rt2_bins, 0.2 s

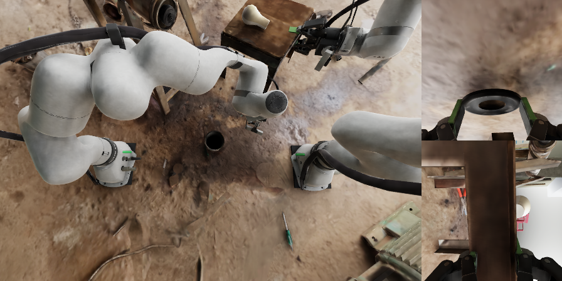R 447 -292 269, 28 94 -18, 9 16 98, 46. L 238 -232 18, 29 -12 -95, 36 93 -1, 79. Camera -81 2 809, 20 1 -98, 2 -100 -1

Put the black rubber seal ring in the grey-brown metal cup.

0 128 128 128 128 128 128 246 128 128 129 128 128 128 64
